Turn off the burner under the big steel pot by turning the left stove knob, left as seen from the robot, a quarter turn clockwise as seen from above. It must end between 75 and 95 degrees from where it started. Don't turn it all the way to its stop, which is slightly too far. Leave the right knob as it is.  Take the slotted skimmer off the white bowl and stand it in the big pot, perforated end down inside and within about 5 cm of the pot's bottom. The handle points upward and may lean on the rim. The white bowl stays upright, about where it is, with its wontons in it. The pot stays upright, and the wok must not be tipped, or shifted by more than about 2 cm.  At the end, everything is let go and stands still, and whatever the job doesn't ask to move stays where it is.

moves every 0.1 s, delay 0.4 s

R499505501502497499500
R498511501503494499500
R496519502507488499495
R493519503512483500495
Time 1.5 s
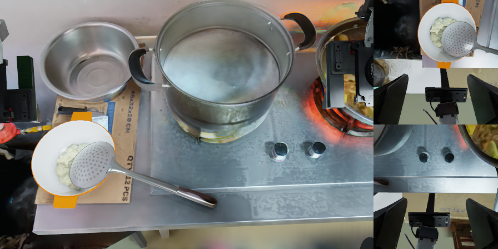C562 R572624329495588548600503505087 L424626323497588547600501506087

R489524507517477502492
R488528512520473503495
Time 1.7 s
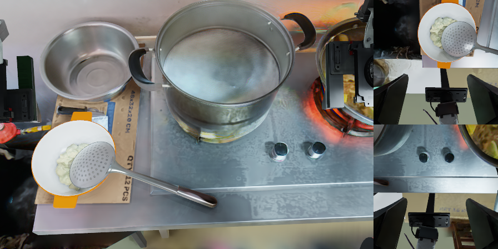C562 R572626330495588547600503505087 L424626323497588547600501506087

R486538517522469505491
R483542522523466506494
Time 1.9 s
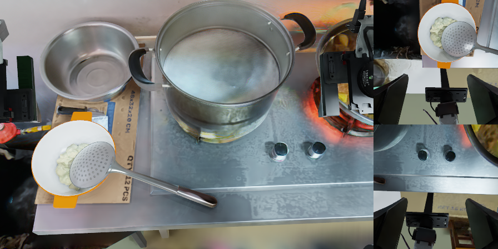C562 R571632329493589545599502510085 L424626323497588547600501506087

R480547525524464508491
R478549528525463509494
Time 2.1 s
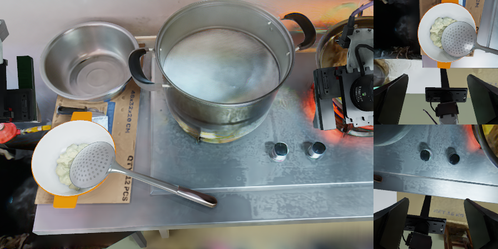C562 R570638328488587548598503519080 L424626323497588547600501506087

R477551529525466509493
R477553530524469508500
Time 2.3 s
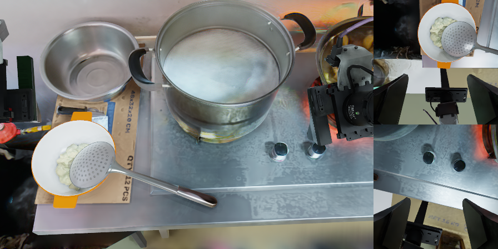C562 R568648328479584550595505532075 L424626323497588547600501506087

R479553529520474507495
R482549527518479506500
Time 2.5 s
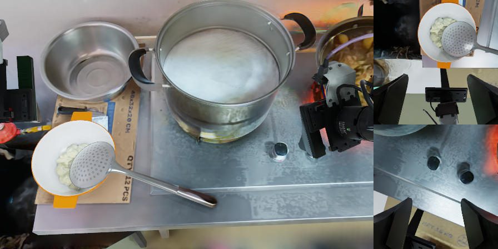C562 R566659329467580550588508546070 L424626323497588547600501506087

R486538525516484505500
R488531522515488504500
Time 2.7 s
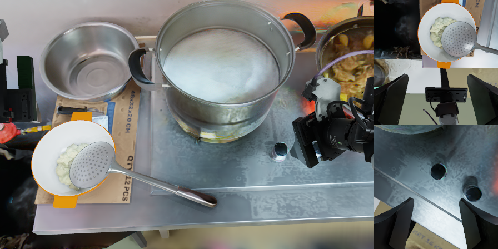C562 R563670331456575549580508559067 L424626323497588547600501506087

R491520518513492503500
R492514514510494502500
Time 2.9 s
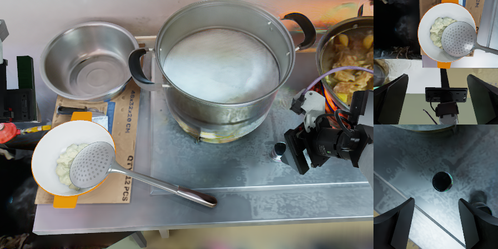C562 R560682333448571547573509568064 L424626323497588547600501506087

R492504511508495502493
R492499508506495502493
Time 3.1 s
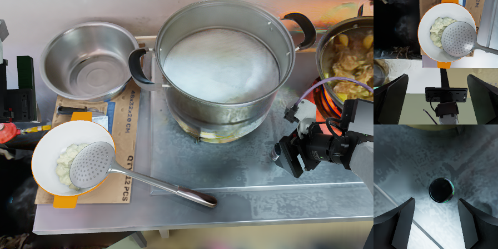C562 R559690335444569546569508572063 L424626323497588547600501506087

R492497503504496503495
R492498500503496503500
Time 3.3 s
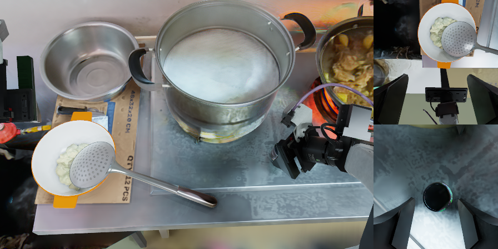C562 R559695337443567548567505574063 L424626323497588547600501506087

R491499499502496503500
R491499498501496504500
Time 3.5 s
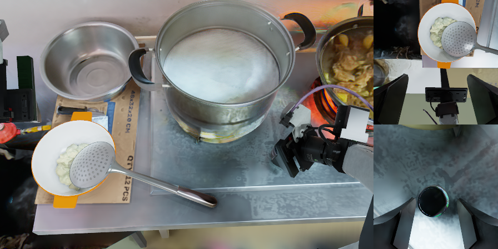C562 R559696338443566549567502574059 L424626323497588547600501506087

R493499498501496503464
R495499498500498502464
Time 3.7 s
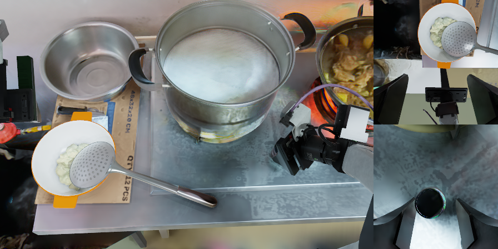C562 R559695339443565550567500575057 L424626323497588547600501506087

R497500499500499501477
R500500501501499500482
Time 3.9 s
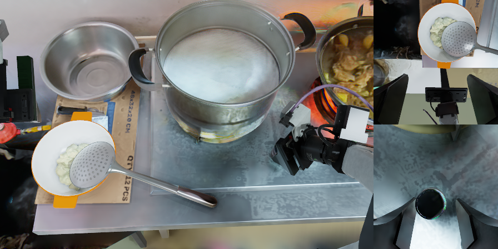C562 R559695339442564550566500575057 L424626323497588547600501506087

R500500500501499500482
R499500501501499500482
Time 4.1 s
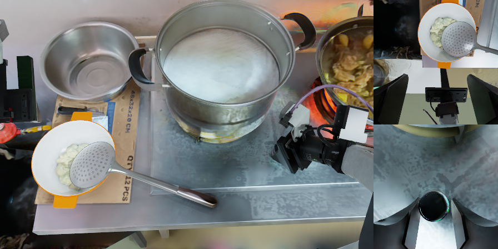C562 R558695339440563549565501576041 L424626323497588547600501506087

hold
hold
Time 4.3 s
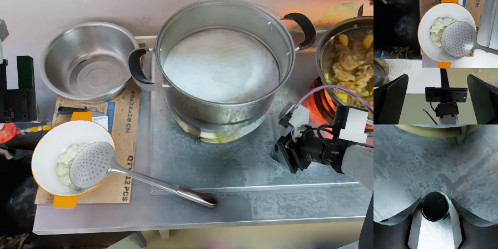C562 R557695339440563549564502576039 L424626323497588547600501506087

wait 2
R500500500501505500490
R500500501501510500490
R501500501501517500490
R501500502500523499490
R502500502499526499490
R503500502498528499490
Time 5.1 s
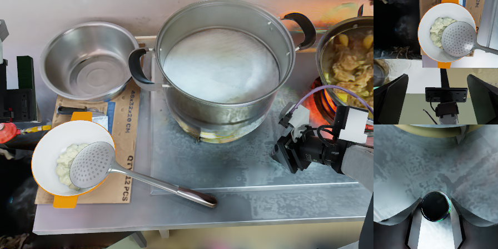C562 R557695339440563550566502575039 L424626323497588547600501506087

R503500502498529500490
R503500502498530500490
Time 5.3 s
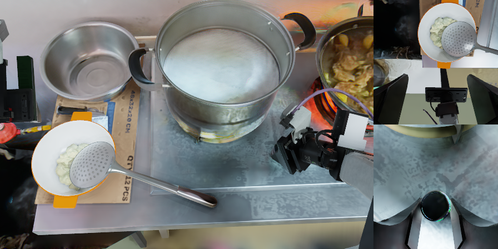C562 R557695339444561556571501570039 L424626323497588547600501506087

R504500501498530501490
R504500501499530501490
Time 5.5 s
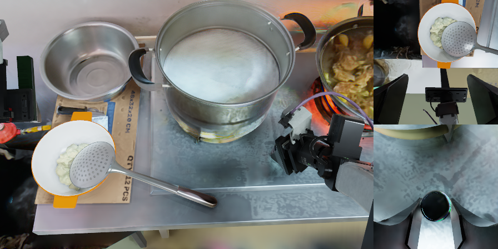C562 R558695339451562562579500562039 L424626323497588547600501506087

R504500501499530501490
R504500500499531501490
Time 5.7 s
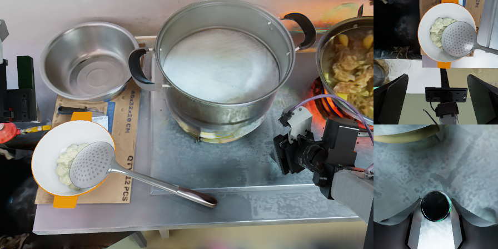C562 R558695339460562567586500551039 L424626323497588547600501506087

R505500500499531501490
R505500500500531501490
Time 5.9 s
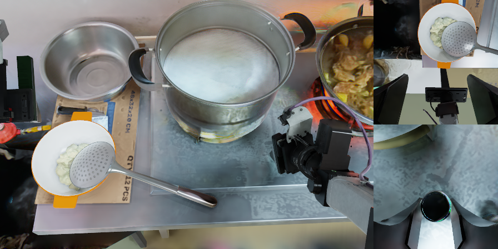C562 R558695339469563572592500540039 L424626323497588547600501506087

R505500499501531502490
R505500499501531502490
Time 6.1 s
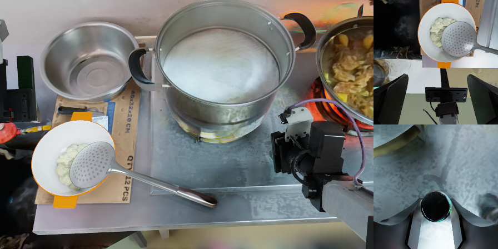C562 R558695339479563575596499527039 L424626323497588547600501506087

R505499499501531502490
R505500499501531502490
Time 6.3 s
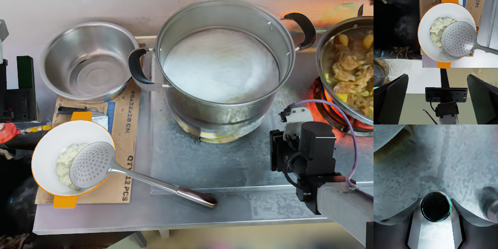C562 R559695339490564576599499514039 L424626323497588547600501506087

R505499499500531502490
R505500498499532502490
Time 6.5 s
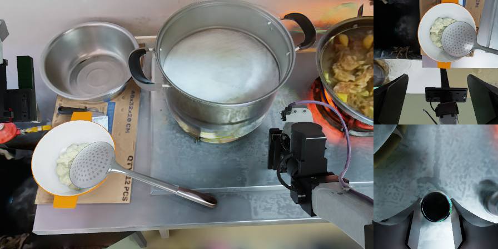C562 R559695339500563577600499501039 L424626323497588547600501506087

R505499498499532502490
R505499498500532502490
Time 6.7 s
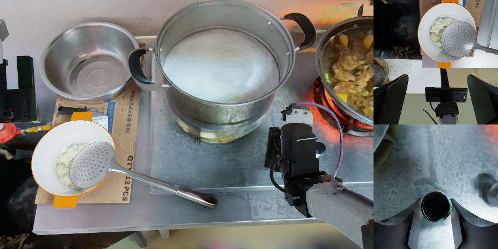C562 R559695339510562578599498488039 L424626323497588547600501506087

R505499498500527502490
R505499497501522501490
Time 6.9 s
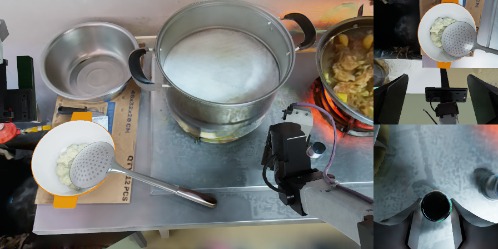C562 R559695339520562576597498475039 L424626323497588547600501506087

R504499498501515501490
R503499498501511501490
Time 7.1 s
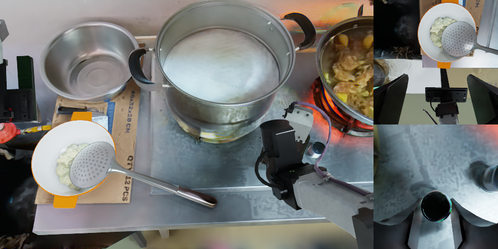C562 R559695339531562572593498462039 L424626323497588547600501506087

R503499498501508501490
R503499498501507501490
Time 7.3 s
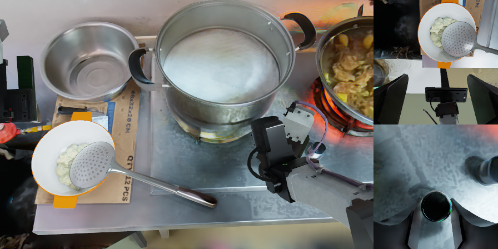C562 R560695339538563568588498452039 L424626323497588547600501506087

R503499498501507501490
R502499498501507502490
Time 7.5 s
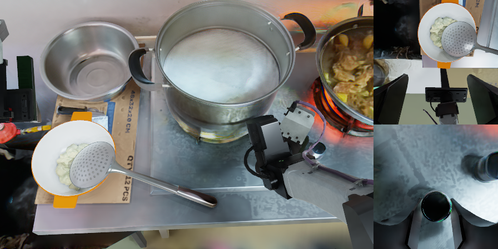C562 R560695339541563566586498448039 L424626323497588547600501506087

R502500498501506502490
R502500498501505502490
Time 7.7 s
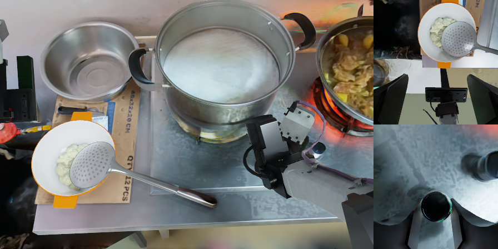C562 R560695339542562566585498448039 L424626323497588547600501506087

R502500499501504502490
R501499499501503501490
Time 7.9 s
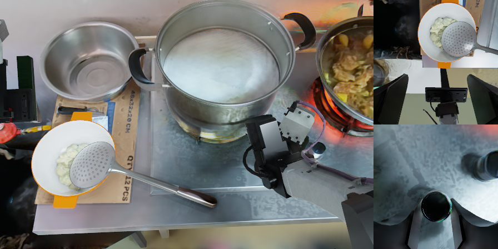C562 R560695339543562565585498447039 L424626323497588547600501506087

hold
hold
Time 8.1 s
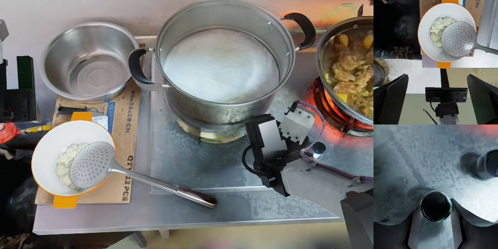C562 R560695339544563565584498445039 L424626323497588547600501506087

hold
hold
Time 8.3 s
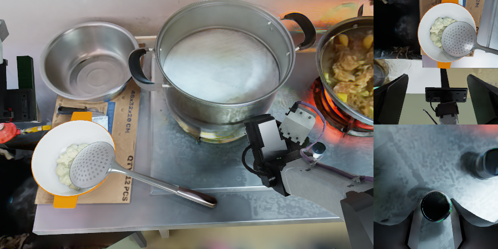C562 R560695339544563564583499444039 L424626323497588547600501506087

R501499500500499499514 L503503499500505500500
R501499500499499499507 L506506497500510500500
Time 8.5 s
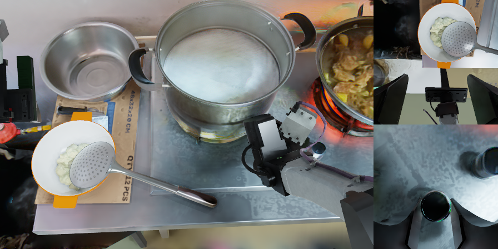C562 R560695339545563564582500443039 L424626323497588547600501506087

R501499500499498499520 L513512495499519500495
R501497502500498498512 L520514493500527499495
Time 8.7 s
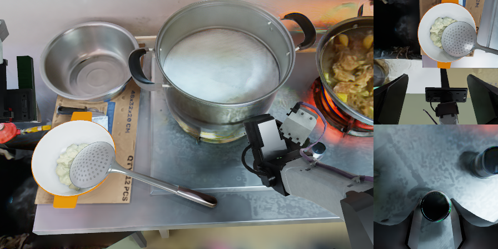C562 R560695339545563564582501442039 L424626323497588547600501506087

R502487502501497498509 L527514492501534499493
R503477501501496498500 L533514491502538499500
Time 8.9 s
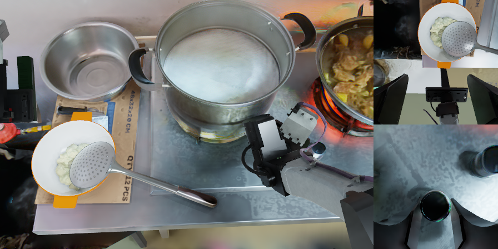C562 R560696338545563563581501442044 L424627323497589546600501504087

R508458496499490500500 L538515492501541499494
R513443493498484501500 L540516492500541499500
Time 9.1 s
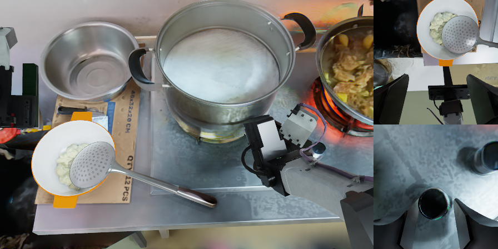C562 R560696337545564563581501442055 L424631322500591542600501497084

R521438489495476501500 L541518493500541500494
R525444483492469500500 L542519492499541501500
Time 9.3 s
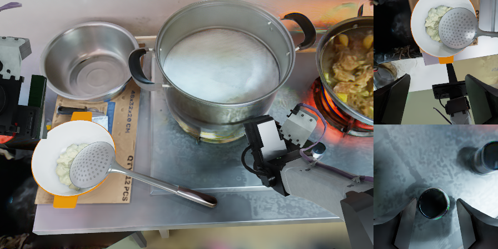C562 R560696337544564563582500442059 L427634321506592539599501483080

R527457478487463498500 L544520491499540502493
R525464476486459498500 L544520491498539502495
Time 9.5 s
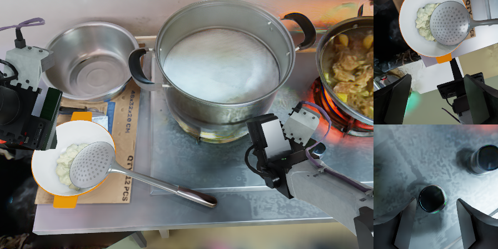C562 R560690336541565565584502446059 L432638319514592536593500464077

R524467477486458498500 L545522491497538504493
R522469478488458499500 L545524492497537505500
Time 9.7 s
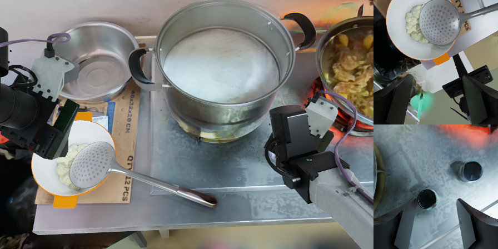C562 R565678335534564569588505452059 L438642318519594529584500446073

R516474483491463500500 L546529493496536508493
R510481487493468500500 L544534495495535510500
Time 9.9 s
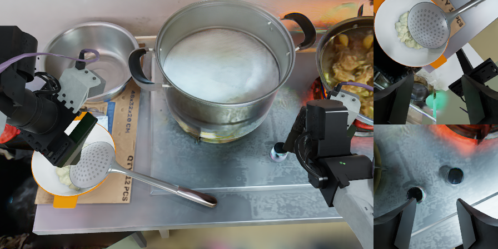C562 R572671332525568569593504462059 L445645317523595523571500430069

R500493492495475500500 L544537497496533513493
R496496495498482500500 L545538497497532515495
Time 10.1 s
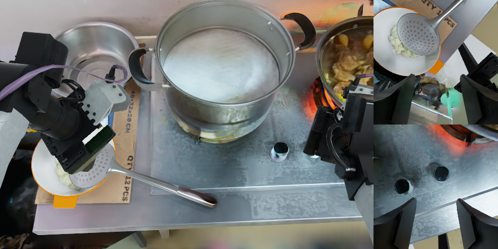C562 R578666329516573567597501475059 L453648315525595517556500417065

R495496499501488500500 L547541499499531517493
R498494502502492499500 L548545500500531519495
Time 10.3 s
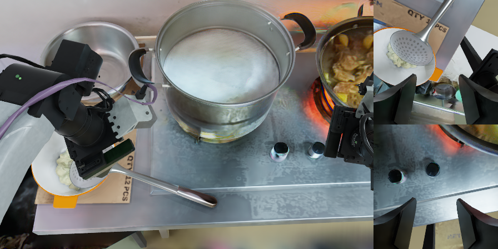C562 R583661326507576565599501488059 L461653314524597510538500408061

R501493505503495499500 L546550503502527521493
R502493505504496499500 L544554505503524522495
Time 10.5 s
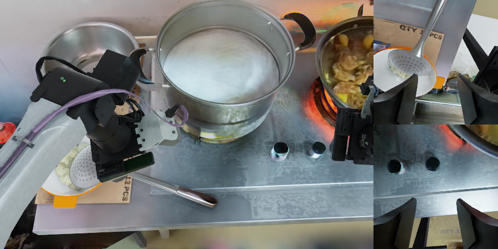C562 R584661325500579562600502497059 L469658313519598503520499402057

R502493505503497499500 L533546508505516519500
R502496504503498499500 L524536511506509515500
